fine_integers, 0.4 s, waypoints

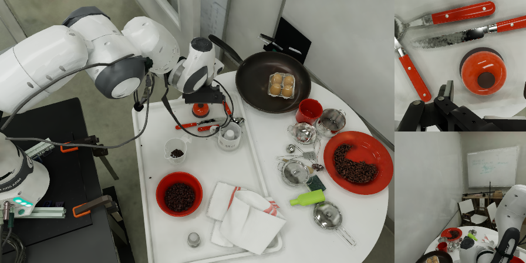R 605 220 68, -1 0 -100, -94 34 1, 85. Camera 338 -471 1252, 16 43 -89, 94 -34 0
60517,21958,6765,18023,-25645,-35,8529

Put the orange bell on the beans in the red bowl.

60544,21920,1546,18009,-25666,-33,8537
